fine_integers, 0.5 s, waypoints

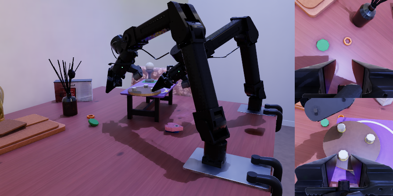R 325 94 143, 74 28 -62, 35 -94 0, 30. L 482 204 144, 55 9 -83, 58 -75 31, 32. Camera -182 944 362, 52 -81 -25, -84 -54 0
32505,9402,14310,-26501,-4875,-12883,2997,48188,20448,14368,26961,10496,8704,3171

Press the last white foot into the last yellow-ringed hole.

32518,9042,17341,-26467,-4378,-12730,3090,48194,20430,14350,26946,10475,8714,3278
